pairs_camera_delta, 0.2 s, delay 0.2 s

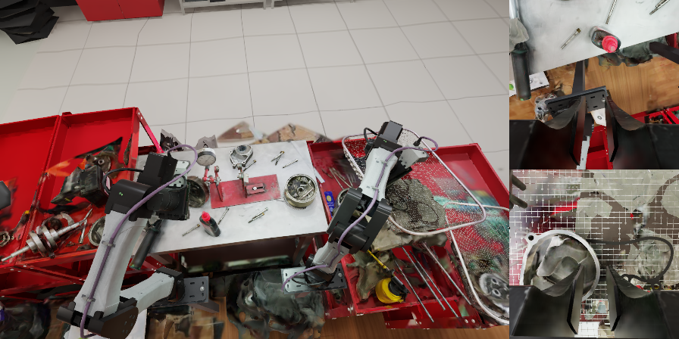R 450 43 906, 67 37 65, 21 74 -64, 26. L -205 127 765, 16 16 97, 98 7 -17, 23. Camera 974, -3 -51 -86

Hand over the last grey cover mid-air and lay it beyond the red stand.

R: position x=+3 y=+5 z=+7 rotation rx=-0.6 ry=-0.5 rz=+0.8 grip=-26 | L: position x=+0 y=+0 z=+0 rotation rx=-0.1 ry=+0.0 rz=+0.0 grip=+1
